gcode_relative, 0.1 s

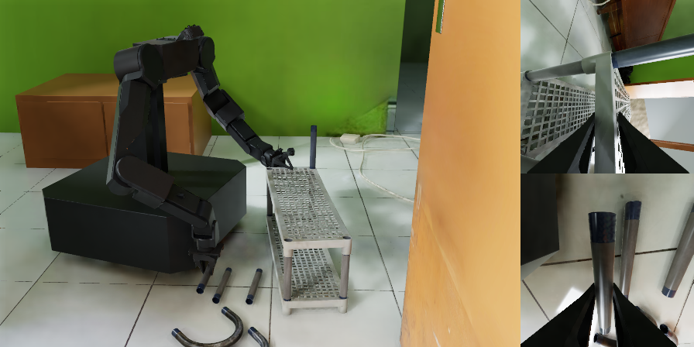R 259 -279 70, 0 7 -100, 98 18 1, 23. L 364 284 242, 86 -44 -25, 11 -31 94, 32. Camera 946 -1666 972, -32 88 -34, 94 34 0

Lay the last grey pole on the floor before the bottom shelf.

T1 G91 G1 X0.1 Y-0.2 Z-7.0 A-0.7 B-0.2 C0.2 S0.0
T2 G91 G1 X0.0 Y0.0 Z0.0 A0.0 B0.0 C0.0 S26.8
